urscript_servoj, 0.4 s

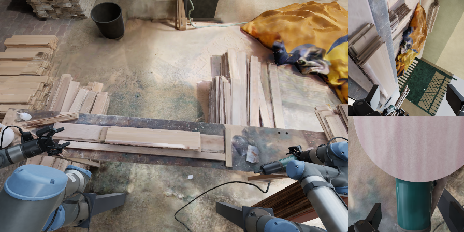R joints -98 -80 -137 -53 90 61, 319 -658 79, 0 0 -100, -94 -34 0, 87. L joints -14 -71 -135 -121 44 38, 342 515 214, 57 -74 -36, 55 1 84, 87. Camera 154 -26 1013, 38 3 -92, 7 -100 0
servoj([-1.7111, -1.4039, -2.3876, -0.9187, 1.5748, 1.0641]) # right
rq_move(2) # right
servoj([-0.2370, -1.2461, -2.3530, -2.1159, 0.7648, 0.6712]) # left
rq_move(1) # left

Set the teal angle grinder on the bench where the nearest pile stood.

servoj([-1.7102, -1.4610, -2.4256, -0.8264, 1.5732, 1.0647]) # right
rq_move(1) # right
rq_move(0) # left
